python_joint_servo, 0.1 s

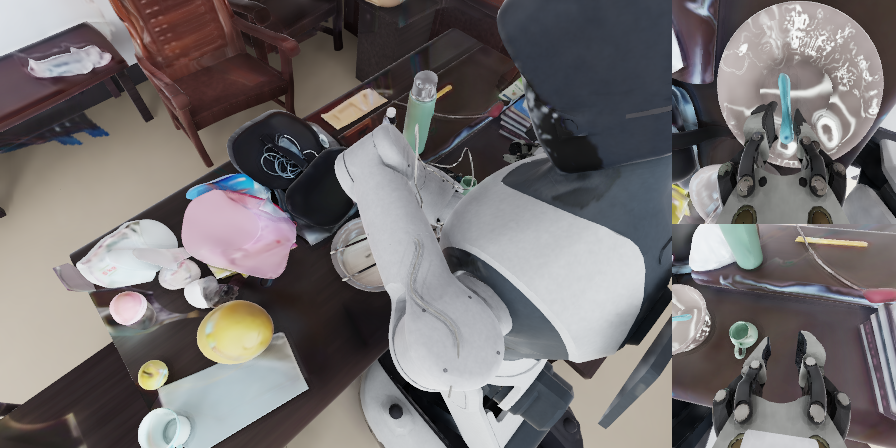R joints -154 -60 135 -114 -47 -29 1, 230 -480 133, 86 14 -50, 17 -99 0, 35. L joints -17 -114 45 -93 -33 30 -9, 258 -174 62, 25 -38 -89, -94 -31 -13, 20. Camera 15 410 982, 38 -33 -87, -65 -76 0
right.servo_j([-2.681, -1.054, 2.356, -1.989, -0.818, -0.507, 0.019])
right.gripper.move(0.035)
left.servo_j([-0.294, -1.987, 0.791, -1.616, -0.575, 0.524, -0.162])
left.gripper.move(0.020)

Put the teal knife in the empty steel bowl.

left.servo_j([-0.197, -1.959, 0.771, -1.564, -0.459, 0.542, -0.231])
left.gripper.move(0.000)
